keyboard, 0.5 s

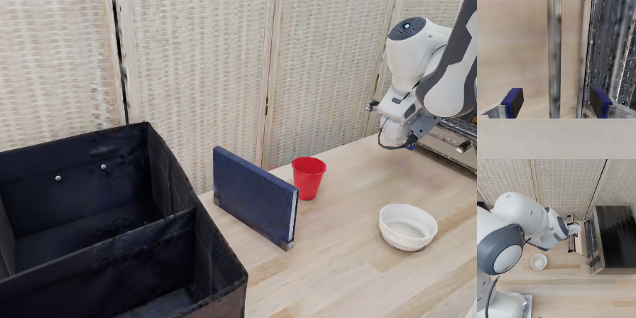R 449 430 881, 42 87 26, 73 -50 47, 79. Camera 560, 1 50 86, 100 -3 0

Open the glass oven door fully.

> a14 f59 s9
